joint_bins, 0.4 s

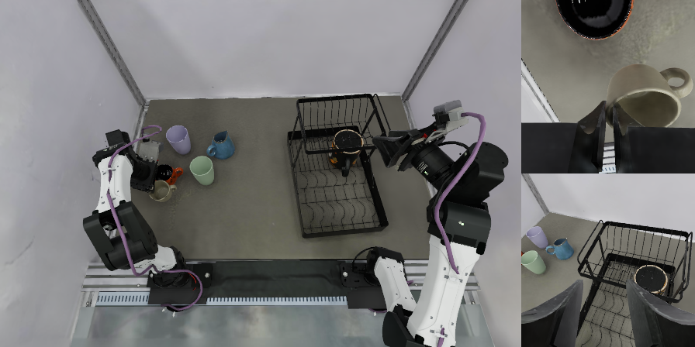R joints -16 43 74 -36 -43 5, 228 -247 426, 89 46 -7, 44 -88 -16, 43. L joints 23 84 66 -57 10 36, 261 406 118, 29 -6 -95, -25 -97 -1, 5. Camera -154 20 962, 48 3 -88, 0 -100 -3

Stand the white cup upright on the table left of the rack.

116 122 126 135 116 124 132 126 131 117 139 124 127 0
